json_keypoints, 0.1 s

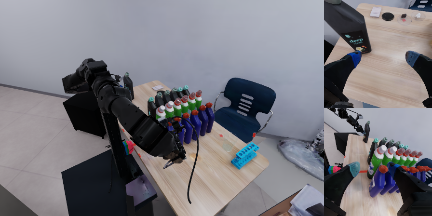R 190 -178 276, 33 94 -11, 90 -28 33, 57. L 235 393 158, 83 19 -53, 22 -97 0, 93. Camera -120 -639 784, 44 66 -60, 83 -55 0
{"right": {"points": [150.0, -290.1, 290.0, 154.7, -167.0, 263.5, 224.3, -188.3, 289.3]}, "left": {"points": [135.1, 370.4, 221.5, 247.1, 338.5, 158.2, 221.9, 448.2, 158.5]}}

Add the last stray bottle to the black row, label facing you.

{"right": {"points": [149.9, -290.1, 290.0, 154.4, -166.8, 263.5, 224.7, -188.4, 289.5]}, "left": {"points": [138.5, 398.5, 223.2, 252.1, 368.0, 161.5, 224.7, 478.5, 161.5]}}
